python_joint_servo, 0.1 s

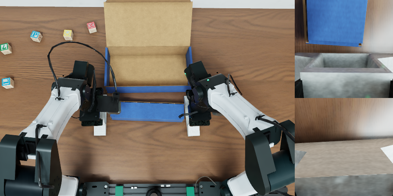R joints 21 99 60 -51 -2 107, 272 -146 59, 0 0 -100, -100 -5 0, 81. L joints -8 92 55 -49 10 82, 272 190 65, 3 -18 -98, -100 -3 -2, 81. Camera 40 41 903, 32 -2 -95, 0 -100 2
right.servo_j([0.367, 1.725, 1.053, -0.893, -0.028, 1.869])
right.gripper.move(0.081)
left.servo_j([-0.132, 1.613, 0.960, -0.857, 0.176, 1.434])
left.gripper.move(0.081)

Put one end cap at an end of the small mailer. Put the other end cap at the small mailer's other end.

right.servo_j([0.365, 1.720, 1.040, -0.883, -0.017, 1.885])
right.gripper.move(0.069)
left.servo_j([-0.142, 1.602, 0.929, -0.851, 0.195, 1.430])
left.gripper.move(0.069)
